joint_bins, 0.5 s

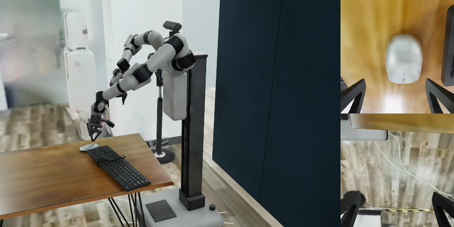R joints -53 73 -74 -142 -7 59 -58, 343 -179 185, -1 0 -100, 100 0 -1, 89. L joints -62 10 -86 -64 -54 -24 -45, 528 -7 68, 25 -2 -97, 1 100 -2, 73. Torso joints 640. Base. Camera 778 1715 822, -36 -87 -34, -92 39 0

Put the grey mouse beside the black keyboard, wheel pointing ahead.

128 128 128 128 128 128 128 253 108 146 123 96 146 133 118 211 128 128 128 128
